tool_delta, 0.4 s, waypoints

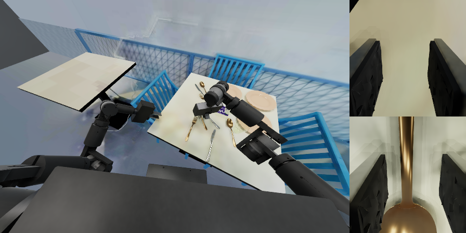R 192 578 400, -5 98 17, -98 -1 -22, 26. L -115 562 394, 72 64 25, 61 -76 21, 24. Base. Head 6 54. Camera 603, 0 82 57, 100 0 0

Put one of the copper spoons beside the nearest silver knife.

R501500504500500499499 L500500500500500500501 B500500500 E500499
